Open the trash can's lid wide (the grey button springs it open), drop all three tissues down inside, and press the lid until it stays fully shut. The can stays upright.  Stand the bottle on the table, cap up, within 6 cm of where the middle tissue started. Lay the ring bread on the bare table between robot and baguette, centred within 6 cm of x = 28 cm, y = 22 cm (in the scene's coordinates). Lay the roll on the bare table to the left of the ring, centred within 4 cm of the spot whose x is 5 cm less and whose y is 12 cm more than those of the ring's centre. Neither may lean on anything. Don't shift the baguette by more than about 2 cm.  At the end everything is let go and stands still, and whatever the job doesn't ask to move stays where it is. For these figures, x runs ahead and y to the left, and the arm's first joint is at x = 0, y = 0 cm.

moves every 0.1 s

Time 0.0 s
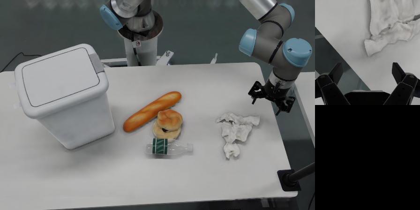C562 R604719364505599491581490443088

R488493501500497501493
R476486503500495503493
R455474505501490505481
R444467506501488506487
R434462506501486506475
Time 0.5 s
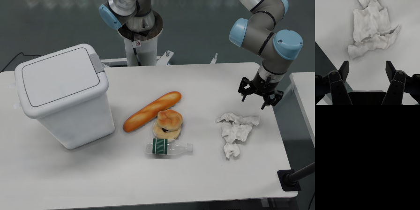C562 R590712366501600492588496452068

R433461506501486507487
R432460507501485507477
R432460507501485507489
R432460507501485507478
R432460507501485507487
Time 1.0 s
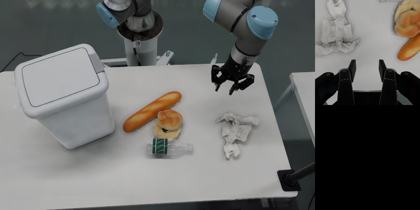C562 R556693370490599493597508476038

R432460507501485507475
R432461507501485507487
R432461507501485507475
R431461507501485507487
R432461507501485507482
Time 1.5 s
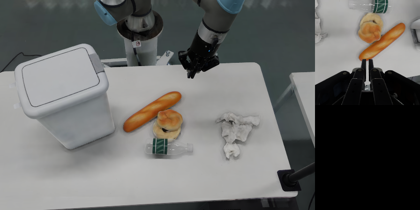C562 R525675374481598492598520500006

R432461507501485508494
R432461508501485508495
R431461508501486507500
R432461507501486507500
R431461507501485507500
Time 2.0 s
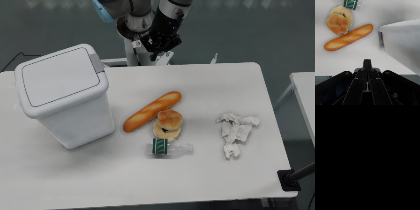C562 R493658377471595488592531524000

R430466502501484508500
R427471499501484508500
R429485490501490505500
R432495485500496502500
R449504484
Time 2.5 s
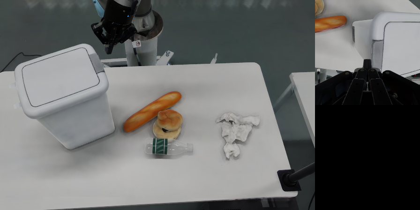C562 R462650375466593485584538539000

R465505487
R484504493
R493502497
hold
hold
R498510499
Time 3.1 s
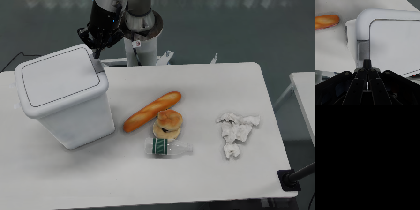C562 R455651372465593484584538539000

R496519498
R496519498
R498513499
R500508500
R500507500
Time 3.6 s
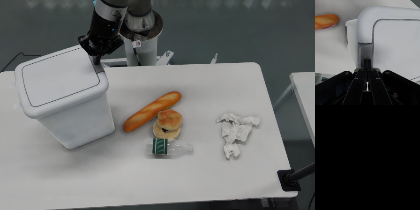C562 R454657372465593484584538539000

R500504500
R500503500
hold
hold
hold
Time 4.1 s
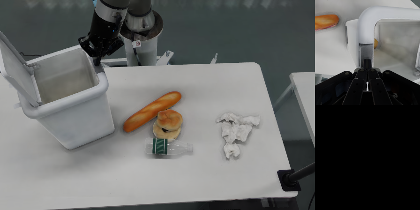C562 R454658372465593484584538539000

hold
R510492506
R520483510
R543482513499506498514
R558488511498512497505
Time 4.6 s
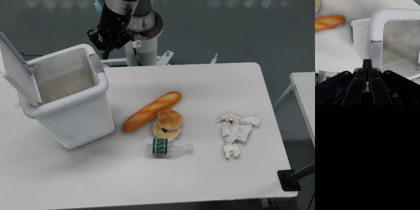C562 R461654375466593485585537537002

R570510505497522496513
R569526497496527496500
R569538493496531495519
R569538492495531494510
R570538493495531494519
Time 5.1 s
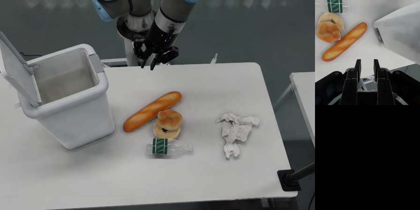C562 R495667374469595495595531492025

R570538492495531495510
R570538493496530495517
R569539492496530495508
R569538493496531494516
R570538492495531494509
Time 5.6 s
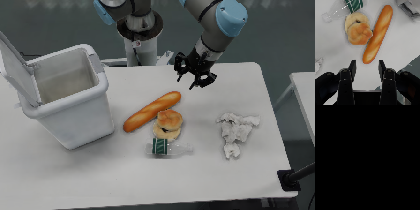C562 R527685370476597502581521445047

R570538492495531494519
R570539492496531495511
R570538492496531495513
R570538493496531495500
R570538493495530494500
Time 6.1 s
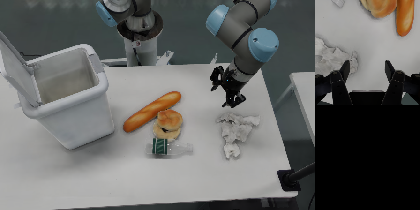C562 R556702366485599505550512414066

R570539493496531494500
R571539492496531494500
R571539492496531495500
R567537493496529495500
R564535493496528495500
